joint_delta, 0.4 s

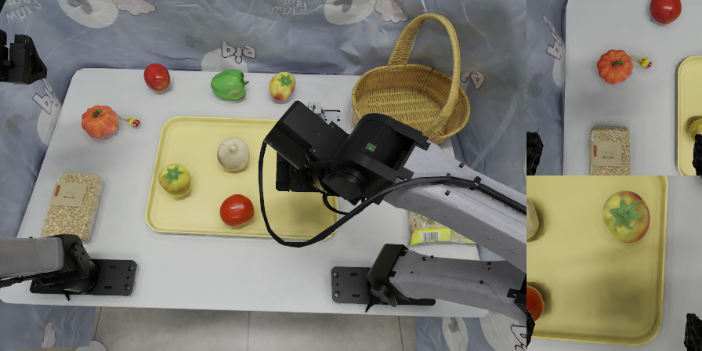R joints 57 64 60 -68 21 52, 171 -146 186, 45 4 -89, 2 -100 -3, 94. L joints 12 76 98 -85 5 11, 269 343 316, 46 1 -89, -1 -100 -2, 94. Camera -94 -63 724, 43 1 -90, 3 -100 0

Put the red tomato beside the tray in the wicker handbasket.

R643591480556571695500
